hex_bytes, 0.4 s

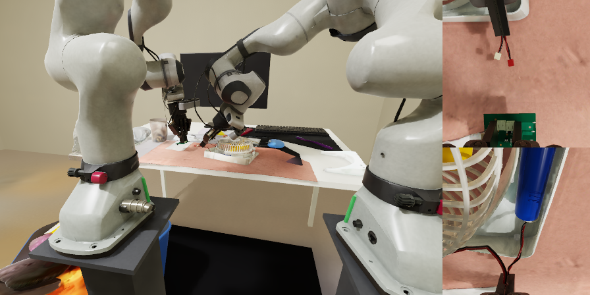R -77 282 851, -61 76 22, -35 -1 -94, 2. L -170 276 897, 14 99 -7, -48 0 -88, 17. Camera 333, 0 33 94, 100 0 0

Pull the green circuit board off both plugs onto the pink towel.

7FB8007F8800800800FED7E880280A7F17FF800FF7
